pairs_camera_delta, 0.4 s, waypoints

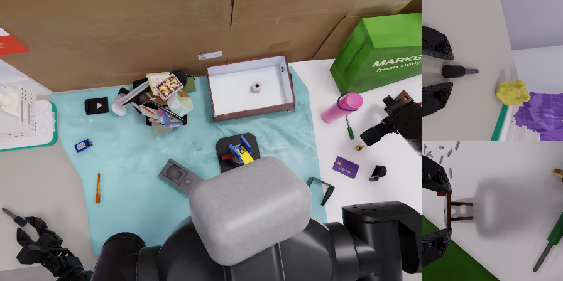R 647 -109 1081, 42 -18 89, -60 -79 13, 56. L -652 293 1071, -80 -42 43, 52 -84 16, 36. Camera 1116, 0 -16 -99

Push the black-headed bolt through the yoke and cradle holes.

R: position x=+0 y=-1 z=-2 grip=-41 | L: position x=-6 y=-4 z=-2 rotation rx=+0.0 ry=-0.4 rz=-0.4 grip=-36
